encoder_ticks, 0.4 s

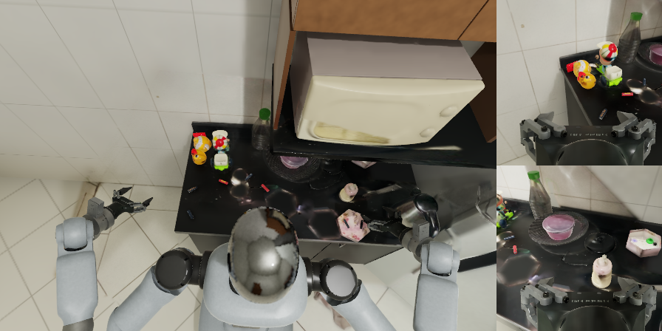R joints -144 48 110 121 54 -32 -50, 294 -462 240, 73 32 -61, 38 -92 -3, 102. L joints 142 -53 -113 -122 -53 35 52, 302 458 257, 76 -32 -57, -38 -93 1, 102. Camera -113 34 1262, 49 1 -87, 6 -100 2
415,2589,3305,3419,2661,1683,1477,102,3662,1447,760,662,1441,2444,2635,102

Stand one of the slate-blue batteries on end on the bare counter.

415,2589,3305,3419,2661,1683,1477,102,3676,1505,851,692,1452,2353,2602,73
